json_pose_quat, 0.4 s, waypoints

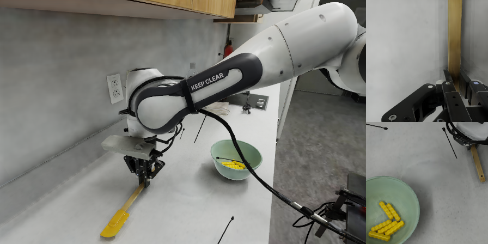R 716 298 22, -7 16 -99, 95 32 -1, 14. Camera 362 540 456, 56 -68 -47, -77 -64 1
{"arm": {"position": [0.716, 0.298, 0.022], "rotation": [0.073, -0.580, -0.810, -0.044], "gripper": 0.014}}

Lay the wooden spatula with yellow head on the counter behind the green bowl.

{"arm": {"position": [0.721, 0.293, 0.018], "rotation": [0.060, -0.579, -0.812, -0.041], "gripper": 0.000}}
